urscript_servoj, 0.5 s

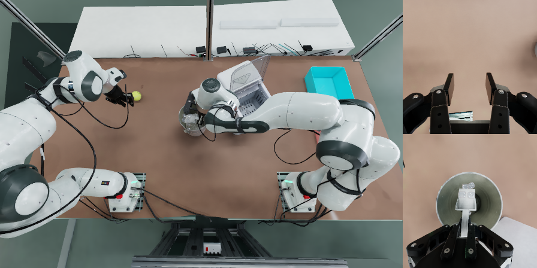R joints 52 23 7 -103 -2 134 -14, 360 55 191, 5 14 -99, 96 -29 1, 19. L joints -4 -21 -1 -144 -9 122 0, 413 457 273, 0 -12 -99, -1 -99 12, 45. Camera -31 43 1066, 32 1 -95, 0 -100 -1
servoj([0.9007, 0.4011, 0.1200, -1.8051, -0.0321, 2.3400, -0.2494]) # right
rq_move(202) # right
servoj([-0.0675, -0.3750, -0.0119, -2.5126, -0.1547, 2.1351, 0.0031]) # left
rq_move(125) # left

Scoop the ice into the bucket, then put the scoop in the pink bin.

servoj([0.9637, 0.7039, 0.0880, -1.3608, -0.0991, 1.9618, -0.1983]) # right
rq_move(254) # right
rq_move(127) # left
